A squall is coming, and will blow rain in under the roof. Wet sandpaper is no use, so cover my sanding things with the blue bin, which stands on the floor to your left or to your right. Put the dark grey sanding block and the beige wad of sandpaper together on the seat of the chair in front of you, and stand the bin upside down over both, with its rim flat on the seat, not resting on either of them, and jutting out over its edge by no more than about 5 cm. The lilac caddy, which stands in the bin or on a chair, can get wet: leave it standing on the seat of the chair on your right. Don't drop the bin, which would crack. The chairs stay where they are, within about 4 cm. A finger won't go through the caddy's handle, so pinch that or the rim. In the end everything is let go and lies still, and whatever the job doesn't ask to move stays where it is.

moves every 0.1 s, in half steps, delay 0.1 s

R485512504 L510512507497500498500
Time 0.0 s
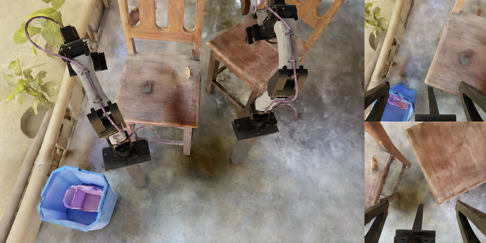C563 R580718461488590542597502525090 L407717421489589545597501524090

R469522506497502501500 L520526514492502497500
R449538511 L535544524488502496500
R436542519497506501500 L539556527485500494500
R454530521500508500500 L528544519488498496500
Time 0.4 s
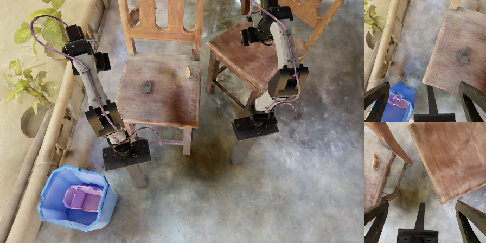C563 R574722460487592538596503527090 L411720423491590542598500520090

R453530526503510499500 L525540520491496496500
R450536526503512499500 L528542522490496498500
R440544524501510498500 L535548524488496496500
R436548526500512500489 L538556526486496495500
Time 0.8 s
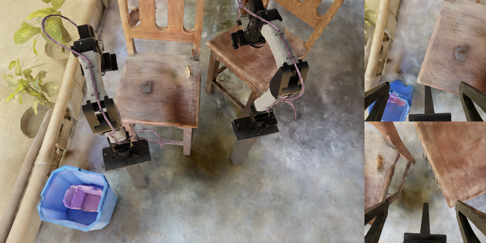C563 R565728462488593536596503526090 L416727427493593536598500519090

R436548529503514499489 L538558526485494497500
R437546527503514499493 L541556526485496497500
R435546528504514501490 L542558527485496497493
R435546528504514501491 L542560524485494497493
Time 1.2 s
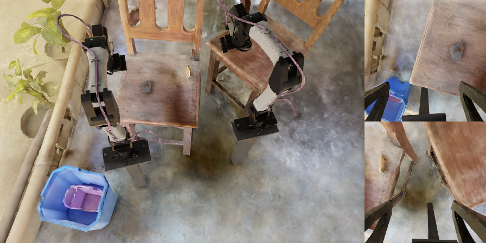C563 R554737463489594533597503524077 L424736431496596529598499518088

R436546526504514501495 L540558523485494497500
R432548524504514501493 L543560522487494498500
R432550524506514499493 L543562522487494498500
R434550522506514499495 L542560520486496500500
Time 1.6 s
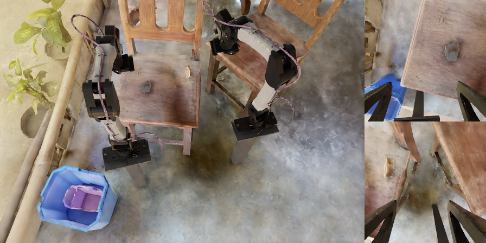C563 R543745465491594532598502521066 L431745436498597522598499517083

R435550520506514499500 L542560520484496499500
R433552519504514501500 L542562520484496499500
R436550519504514501500 L543558518487494498500
R433550519504514501500 L543554518487494498500
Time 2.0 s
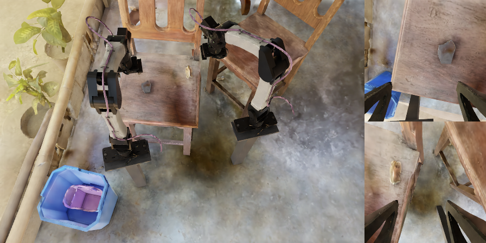C563 R532754466493595531598501518064 L438755439499599514599499517083

R429546521507512500500 L543552518487496498500
R428538523509512501500 L541548519487496498500
R431530525512512504500 L538540519490496498500
R441522525511512505500 L535530517492496497500
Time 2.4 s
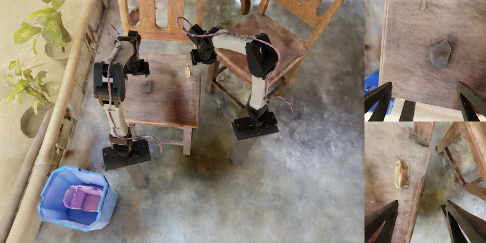C563 R523764466496595529599499515064 L445764442499600507599500517083

R451516522509510504500 L530524513494496498500
R459512520509508504500 L525522510494496498500
R467506519509506501500 L521516505494496498500
R474504516509506501500 L518514503494498498500
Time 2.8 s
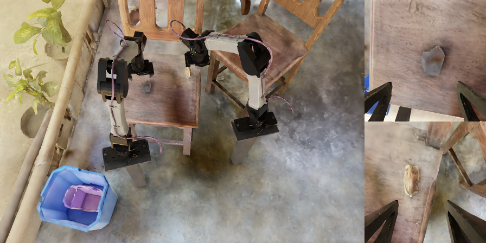C563 R516769467496595531599501511064 L449768445499600506598500518083

R474504516507506500500 L516510501494498498500
R475504515507504500500 L516512501494498498500
R476506513507504500500 L516512501494498498500
R478506511507504500500 L517514500492498497500
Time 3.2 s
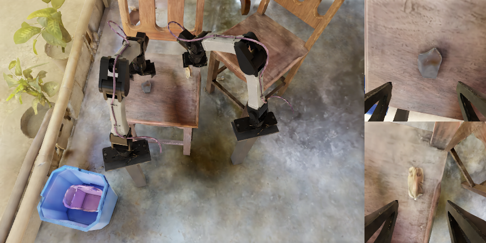C563 R513770467496595531600501510064 L450770446499600505598500518083

R476506513507504500500 L517512500492498497500
R481504514507502500500 L514508500494498498500
R485500514507502500500 L511506498
R489496512507502500500 L508502496
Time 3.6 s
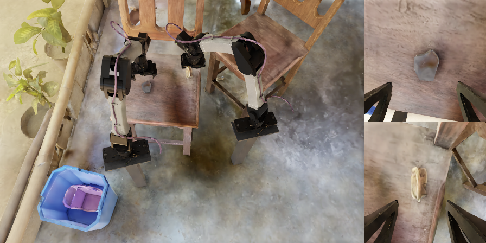C563 R511772467496595532600501509064 L452772447499600504598500519083

R491496513506502499500 L506502495
R492496512 L506502495
R492496512 L506502495
R493496507 L505502493
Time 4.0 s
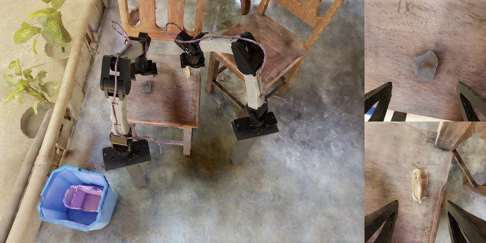C563 R511772468496594533600501509064 L452772447499600504598500519083

R497498505 L504502491
L501500491
L500500493
hold
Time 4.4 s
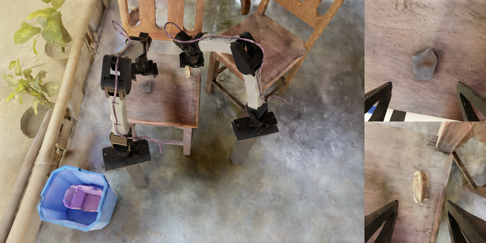C563 R510771469497594534600500508064 L453772446500600502598500519083

hold
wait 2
L499516502500506500500
L498534503500512500500
L498554503500516500500
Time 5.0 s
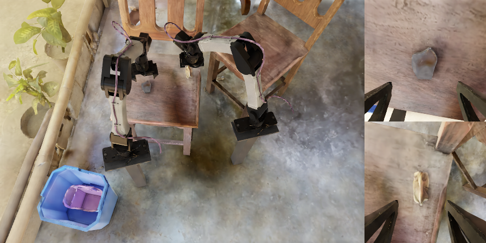C563 R510771469497594534600500508064 L453773446500600502598500519083

L497566501500518500500
L496562502500518500500
L497550505503514499500
L497540508506510499500
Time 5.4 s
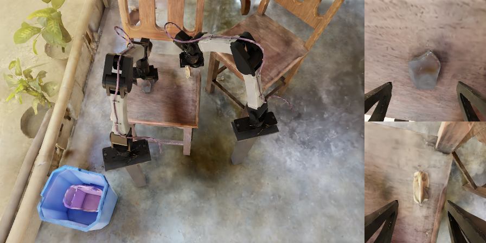C563 R510771469497594534600500508064 L453781446499600500599501513083

L497536505506506499500
L497532505
L495530504
L496528502
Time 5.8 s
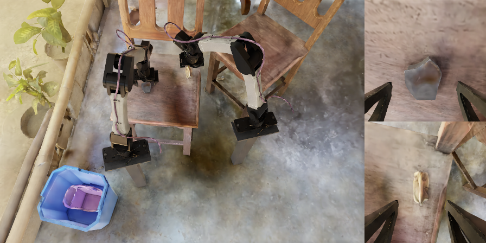C563 R510771469497594534600500508064 L453785447500600502599500511083

L496528499
L496528499
L495524497
L495518497
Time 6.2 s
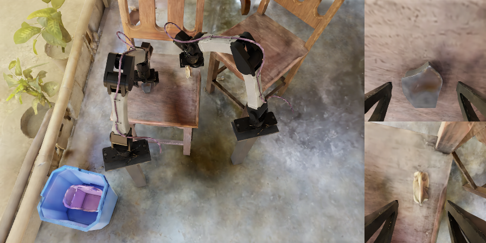C563 R510771469497594534600500508064 L453788447500600502599500511083

L495512497
L495510497
L495510497
L496510495
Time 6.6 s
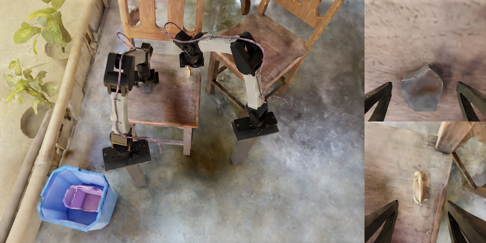C563 R510771469497594534600500508064 L453789447500600503599500510083

L497506498
hold
hold
hold
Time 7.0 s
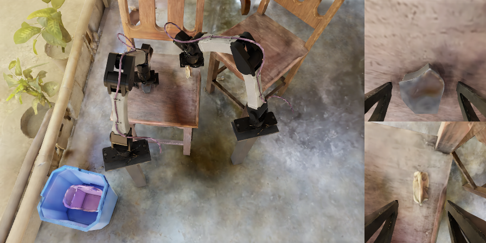C563 R510771469497594534600500508064 L453790447500600502600500509083

hold
L498500499497500501460
L498500499497500501460
L498500499499500502460
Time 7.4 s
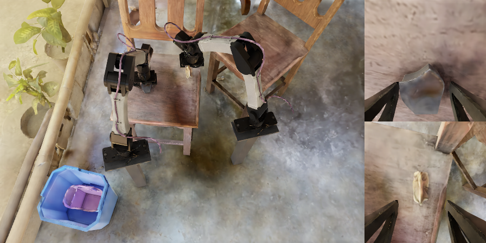C563 R510771469497594534600500508064 L453790447500600502600500509057

L499496502500500500460
L499496502500500500460
L500496500500500500460
hold
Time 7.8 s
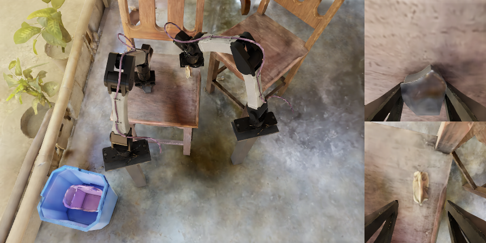C563 R510771469497594534600500508064 L453790446500600502600500508049

hold
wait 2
L501496503
L499496504
L501498506
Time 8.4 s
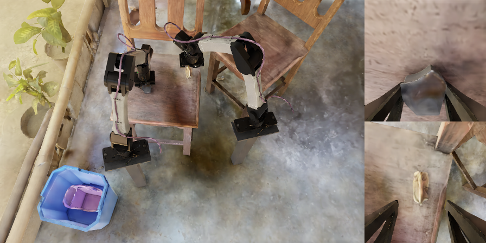C563 R510771469497594534600500508064 L453790446500600501600500508049

L501498506
L501498506
L501498506
L501498506
L501500503
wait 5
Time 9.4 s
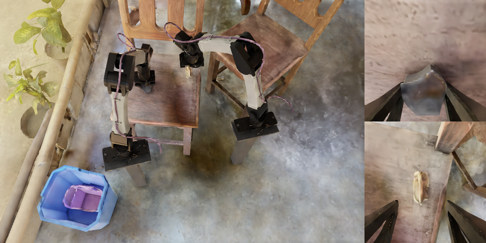C563 R510771469497594534600500508064 L453790447500600502600500508049

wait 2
L499478497
L499458494
L498442510500490500490
L497428529500480500490
L494440554503466499490
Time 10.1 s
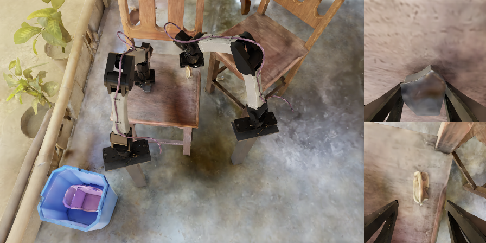C563 R510771469497594534600500508064 L453787448500600501600500509049

L491466559500456500490
L489500529493464500490
L488530514486466500490
L492536509486470500490
